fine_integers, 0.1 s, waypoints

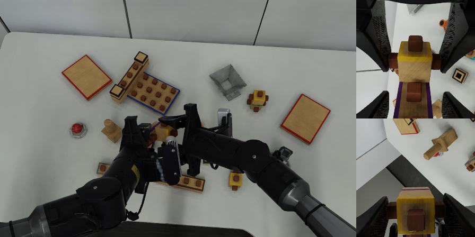R 301 34 241, 38 77 -51, -69 -13 -71, 53. L 276 73 255, 73 -14 -67, -68 -13 -72, 51. Camera 28 -14 943, 40 4 -92, 9 -100 0
30109,3407,24083,-18177,10588,829,5317,27580,7299,25497,-18514,17237,-9584,5132

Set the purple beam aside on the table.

30092,3429,24031,-18211,10561,823,1193,27626,7253,25582,-18562,17074,-9566,5110
